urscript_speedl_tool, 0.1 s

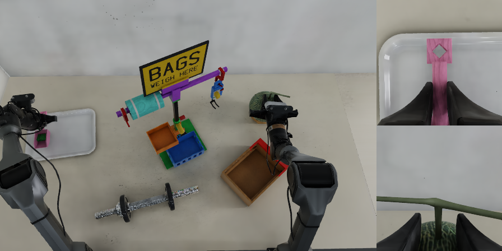R 297 903 542, 0 17 99, 100 1 -1, 34. L -552 985 478, -4 94 34, 99 -1 14, 14. Camera 1046, 0 90 43, 100 0 0

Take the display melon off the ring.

speedl(in_tool([0.000, 0.000, 0.000, 0.00, 0.00, 0.00]), a=5) # right
rq_move(255) # right
speedl(in_tool([-0.026, 0.091, -0.032, 0.10, -0.11, -0.46]), a=5) # left
rq_move(255) # left
